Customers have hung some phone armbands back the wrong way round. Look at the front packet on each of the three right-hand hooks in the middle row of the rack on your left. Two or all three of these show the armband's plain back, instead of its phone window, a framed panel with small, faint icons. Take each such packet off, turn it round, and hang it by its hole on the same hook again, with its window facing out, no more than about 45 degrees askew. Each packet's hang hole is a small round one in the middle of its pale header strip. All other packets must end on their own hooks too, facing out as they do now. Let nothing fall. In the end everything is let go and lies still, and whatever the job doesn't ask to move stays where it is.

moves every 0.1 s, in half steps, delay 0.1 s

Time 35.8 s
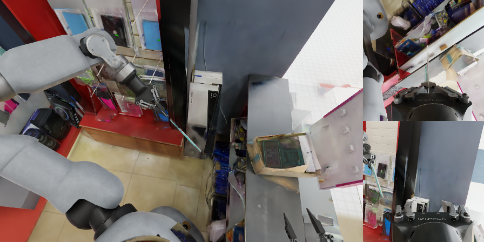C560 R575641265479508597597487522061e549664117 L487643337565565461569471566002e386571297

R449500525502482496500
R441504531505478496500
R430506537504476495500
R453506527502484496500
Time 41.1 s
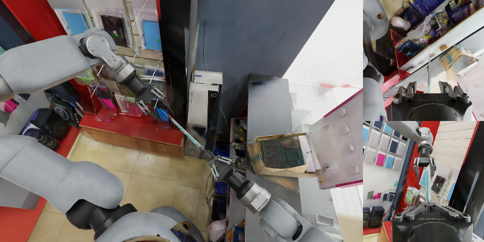C560 R514648312432504573569471566002e614605191 L487643336565566461569471566050e386570296

hold
R507502490
R516500481
R522498479 Le477534509
R519498479 Le471542511
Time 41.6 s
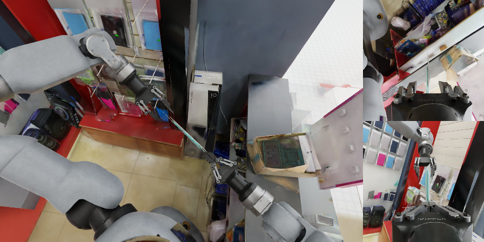C560 R517648309432504573569471566002e614605187 L487643337565566462569472567050e385571296

R519498479 L503498498
R521498477
R519498479e497518455
R517498483e497520462 Le483532510
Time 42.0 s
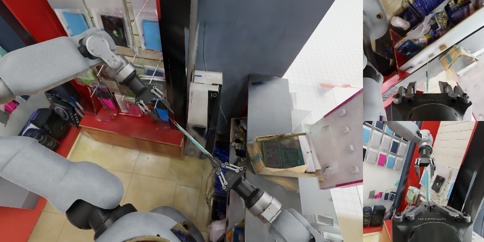C560 R521648305432504573569471566002e613606180 L488643336565566461569471567050e382575297

R508498491530498470499 Le480534510
R500498497561496435499
R498496501571496425499
R501494502571498428499
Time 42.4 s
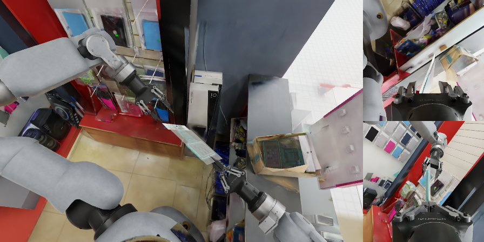C560 R522649303431505573547426549002e613608176 L488643336565565461569471566050e381578298

R501496502571498428499
R500496500570496426499
R498494501570496426499 Le492516506
R498492501573496427499 Le492516506
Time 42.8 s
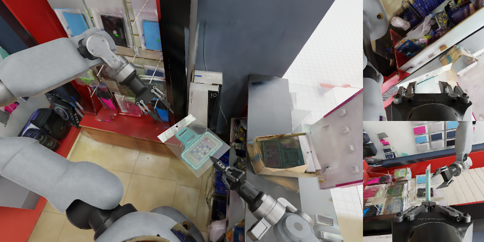C560 R522649303432505573494400501002e613610175 L487643336565566461569471566050e380579298

R497494500573496427499
R499496498573496427499
R499496498571496425499
R497496500570496426499
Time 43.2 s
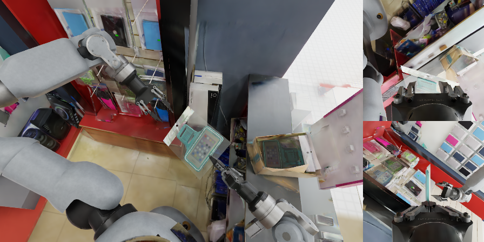C560 R522650304432504573444432452002e613610175 L488643336565566461569471566050e379580299

R497496500570496426499
R496498498571496425499
R496498498571496425499
R494498499570494426499
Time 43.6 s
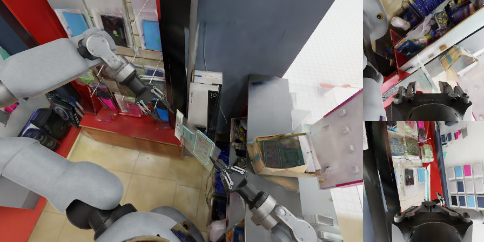C560 R523649304432504574427504432002e613608176 L488643336565566461569471566050e379580299

R489498505539496459499e504514509
R488498514510500490499e508522514
R486498515
R485498513
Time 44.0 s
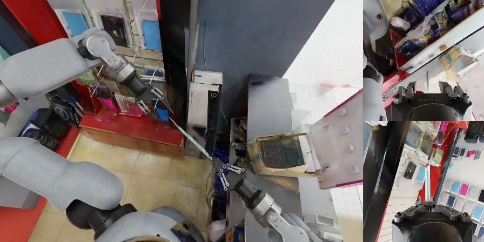C560 R521649306432503573430529434002e614609179 L488643336565566461569471566050e379580299

R486500511
R488500511
R490500510e505518511
R492500509e506522508
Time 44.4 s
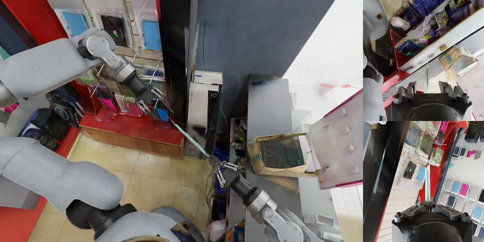C560 R519650308432504573431529434002e614610182 L488643336565566461569471566050e379580299

R493496508
R493498508
R492498509
R490500507
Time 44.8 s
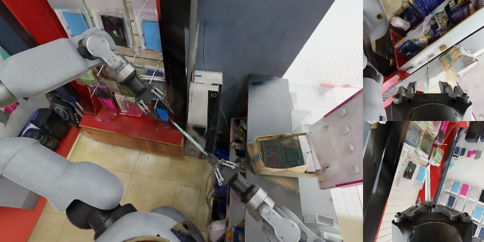C560 R518649310432504573431529434002e615612184 L488643336565566461569471566050e379580299

R492498509
R492500509e503516508
R493498508e503518508
R492498506
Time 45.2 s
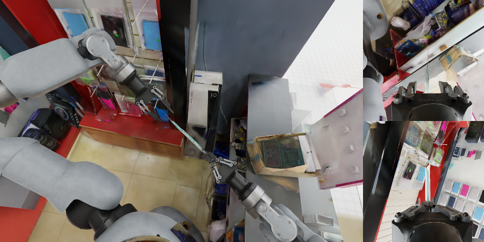C560 R516650311432504573431529434002e615613186 L488643336565566461569471566050e379580299

R493498508
R492500509
R494498505
R497498502 L500500500500500500460
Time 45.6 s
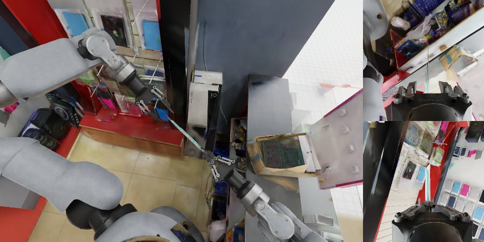C560 R515650312432504573431529434002e616613188 L488643336565566461569471566045e379580299

L500500500500500500460
L500500500500500500461
L500500500500500500481
L500500500500500500495
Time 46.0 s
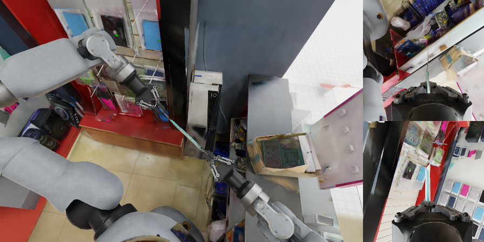C560 R515650312432504573431529434002e616613188 L488643336565566461569471566002e379580299

hold
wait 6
R500498500500500500540
R500498500500500500540
R499502498500500500540
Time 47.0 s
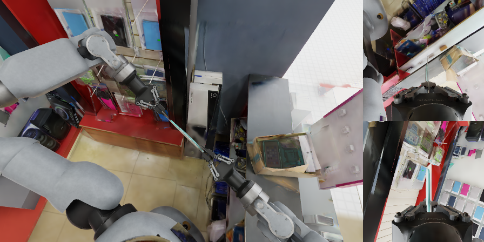C560 R515649313432503573430529434029e616613188 L487643336565566461569471566002e379580299

R499504498500500500531
R499504498500498500519
R499504498498500501510
hold
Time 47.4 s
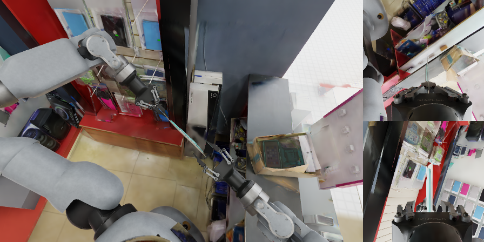C560 R515649313432503573430529434059e616614188 L487643336565566461569471566002e379580299

hold
hold
hold
R519500479
R534498462
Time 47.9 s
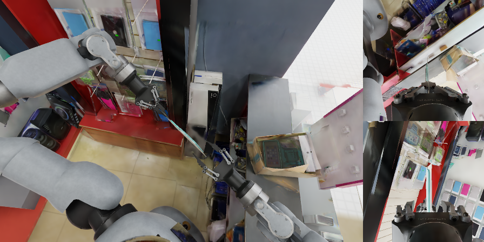C560 R515650311431503573431528433060e615614186 L488643336565566461569471566002e379580299

R535496470
R527496475
R524496475
R525496479
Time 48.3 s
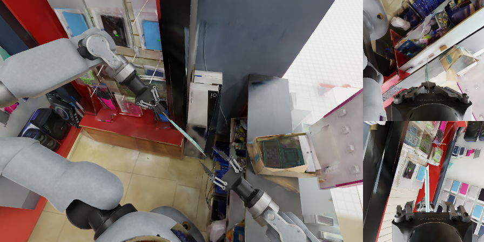C560 R522649304432503573430528434060e614615175 L488643336565566461569471566002e379580299

R519496481
R515498487
R513498488
R512498489e494514475
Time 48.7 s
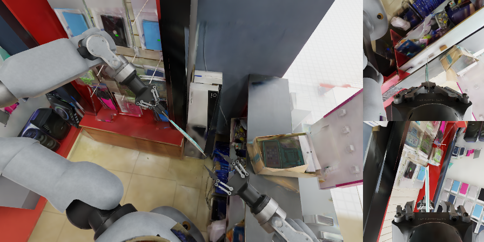C560 R525649301432503573430528434060e612616168 L488643336565566461569471566002e379580299

R512496489e493516473
R512496489
R510498493
R505498496
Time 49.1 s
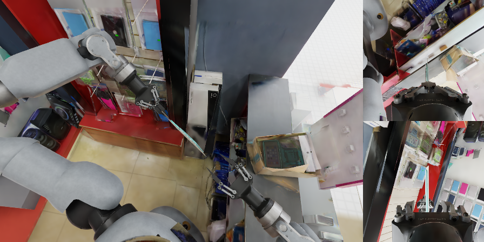C560 R527649300432503573430528434060e611617165 L488643336565566461569471566002e379580299

hold
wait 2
L498504507498498501499e502500503
L493518525498494507499e508494511
L487542549499486516499e519488519
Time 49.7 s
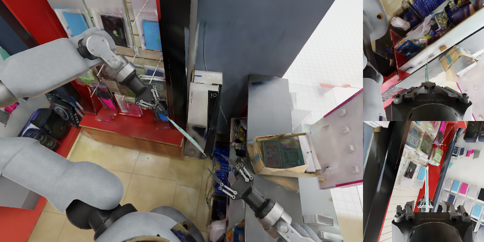C560 R527649300432503573430528434060e611617164 L487644338564566462568473568002e381580300

L479564575499480523499e527482527
L464582596501474529499e536478536
L445600615503470535499e544478542
L426612626504468542499e552480551
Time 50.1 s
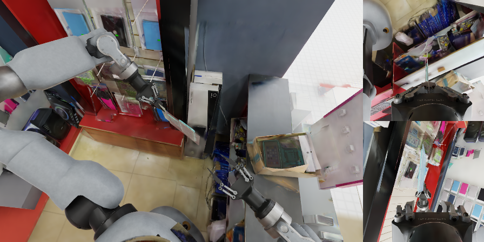C560 R527649300432503573430528434060e611617164 L480661357556579473559485579002e387576307

L404622636508466548499e560484558
L383628641512466553499e562490561
L359628639514468557499e569498566
L340620637518472559499e570506568
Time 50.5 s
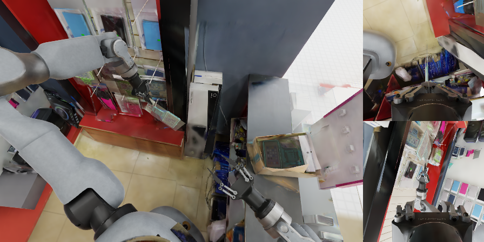C560 R527649300432503573430528434060e611617164 L457687385527596490542497591002e399575319

L322606633521476562499e570516568
L315586626522482561499e569526566
L312566619523486562499e566534563
L317544610525492561499e560540558
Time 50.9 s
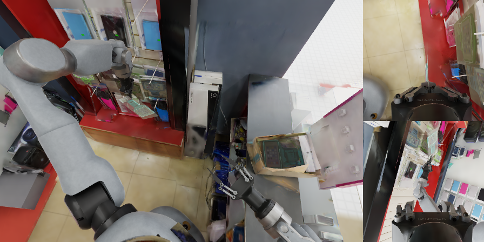C560 R527649300432503573430528434060e611617164 L415707413478597509529498596002e414580333

L334526602523498558499e555544551
L352510592521502552499e549548546
L373496584519506546499e541546539
L395488570515506541499e534542532
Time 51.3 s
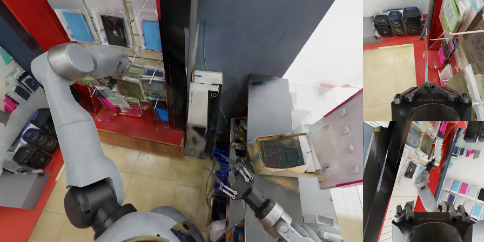C560 R527649300432503573430528434060e611617164 L388710429449583522532495595002e422588342

L423486557514506532499e528536524
L448486544511506524499e519526516
L470490527506504515499e512516509
L491496512502502506499e505506504
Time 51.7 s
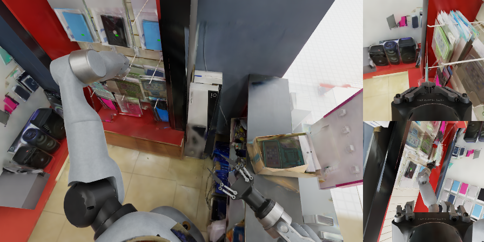C560 R527649300432503573430528434060e611617164 L376708437436571529536494593002e426594345

L500498503
hold
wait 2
L504496512
L508496524
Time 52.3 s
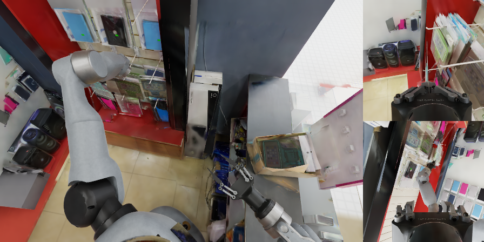C560 R527649300432503573430528434060e611617164 L376708438435570529536495593002e428595346

L507494522
L503496518e525506507
L505498516e527508510
L501496522
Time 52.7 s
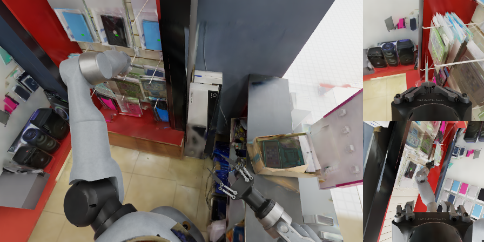C560 R527649300432503573430528434060e611617164 L378707442436571529536495593002e431598348

L500498520
L503502518
L503502515
L504504512
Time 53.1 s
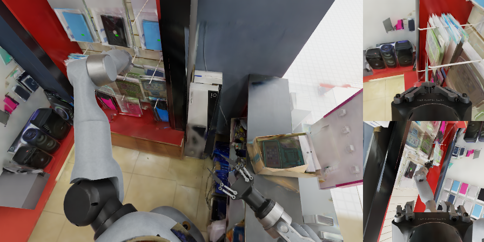C560 R527649300432503573430528434060e611617164 L378708445435570529536495593002e433601349

L504506512
L502506509
L503504508
L502502509
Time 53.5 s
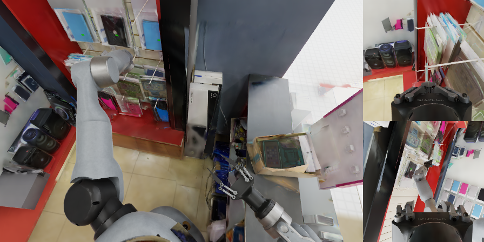C560 R527649300432503573430528434060e611617164 L378709447435570529537495593002e434603350

L503502510
L503500510
L503498510
L504498512
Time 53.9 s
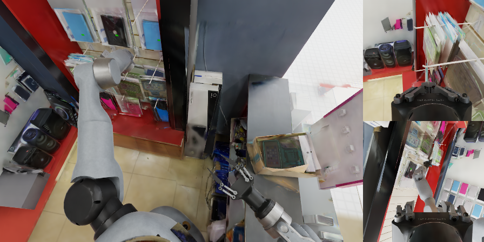C560 R527649300432503573430528434060e611617164 L378709449435570529536495593002e435605351

L504498512
L503498508
L503498508
L503500508
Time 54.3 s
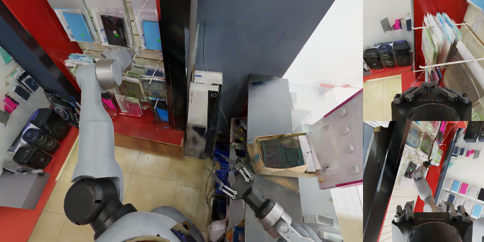C560 R527649300432503573430528434060e611617164 L379709451435570529536495593002e435607351

L503498510
L503498510
L503498510
L502498506
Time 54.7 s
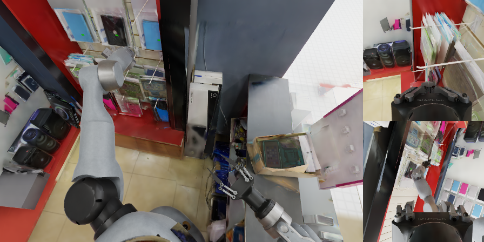C560 R527649300432503573430528434060e611617164 L379709452435570529536495593002e436609352

hold
hold
hold
L503502500500500500514
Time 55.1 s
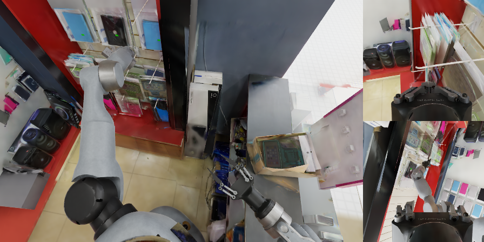C560 R527649300432503573430528434060e611617164 L379709453435570529536495593002e436609352

L503502500500500500511
L502498499500500500540
L503494498500500500539
L511486495500500500529
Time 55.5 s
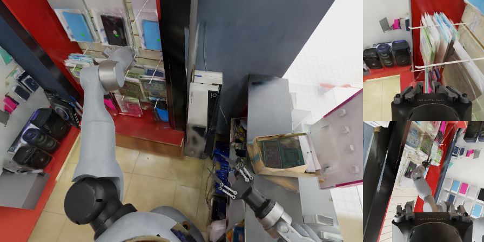C560 R527649300432503573430528434060e611617164 L380709453435570530537494593040e436608352

L516482491500500500511
L519480489
L517482485
L517482485
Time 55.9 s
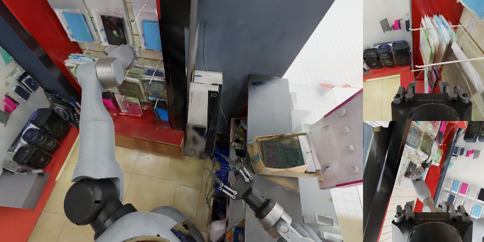C560 R527649300432503573430528434060e611617164 L383704451435570530537494593050e437603350

L517482485
L517482485
L515482484
L514482482
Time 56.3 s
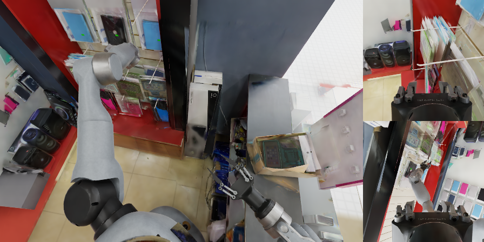C560 R527649300432503573430528434060e611617164 L387700448435570530537494593050e437597349

L514484482
L515484479
L513484481
L512484479
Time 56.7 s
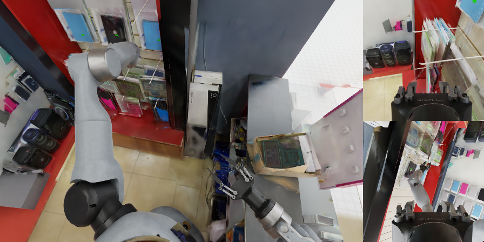C560 R527649300432503573430528434060e611617164 L390696445435570530537494593050e437591346

L511484477
L512484476
L507492485
L501500492
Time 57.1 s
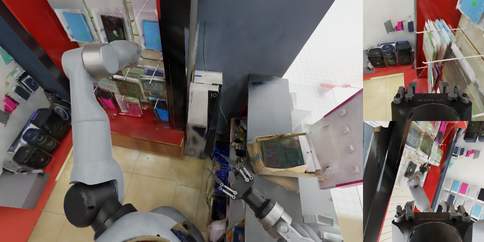C560 R527649300432503573430528434060e611617164 L392694442436570530537494593050e437587345

L496502495
hold
hold
hold
